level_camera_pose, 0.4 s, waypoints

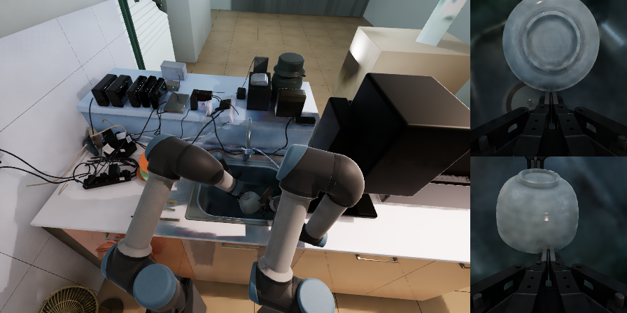R 181 1048 575, -27 87 41, 63 -16 76, 1. L 47 1090 665, 47 82 -33, -57 0 -82, 1. Camera 973, 2 74 67, 100 -2 0
R545762394473587541563484576001 L512773416547582467443500418001

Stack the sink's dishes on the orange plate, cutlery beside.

R544761394468584544564485575000 L513772416549580466443500418000
